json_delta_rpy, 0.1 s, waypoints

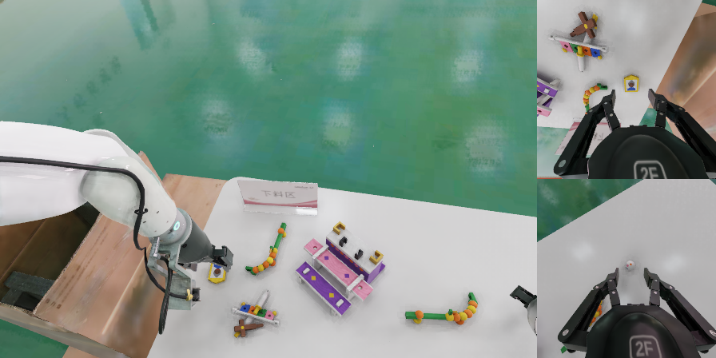R 530 -314 68, 48 -34 -81, -58 -82 1, 54. L 460 325 66, 16 4 -99, -23 97 0, 69. Camera 226 41 719, 59 27 -76, 29 -95 -12

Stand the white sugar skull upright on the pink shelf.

{"right": {"position": {"x": 4.8, "y": -1.6, "z": -8.4}, "rotation": {"roll": 0.3, "pitch": -0.2, "yaw": 0.3}, "grip": 0.46}, "left": {"position": {"x": -0.3, "y": 0.1, "z": -0.3}, "rotation": {"roll": 0.0, "pitch": -0.2, "yaw": -0.4}, "grip": 0.71}}
